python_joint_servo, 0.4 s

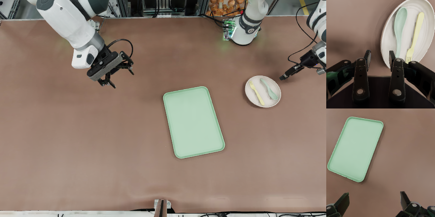R joints 17 -4 17 -126 21 142 -9, 480 -147 306, 17 37 -92, 53 -82 -23, 86. L joints -2 3 39 -153 -52 137 54, 336 683 68, 23 -45 -86, 42 -76 50, 35. Camera 828 27 937, -34 -2 -94, 0 100 -2
right.servo_j([0.301, -0.075, 0.290, -2.191, 0.364, 2.474, -0.158])
right.gripper.move(0.086)
left.servo_j([-0.038, 0.046, 0.688, -2.673, -0.912, 2.396, 0.946])
left.gripper.move(0.035)

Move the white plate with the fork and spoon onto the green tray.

right.servo_j([0.302, -0.075, 0.290, -2.191, 0.366, 2.474, -0.159])
left.servo_j([-0.040, 0.078, 0.675, -2.662, -0.960, 2.406, 0.989])
left.gripper.move(0.034)
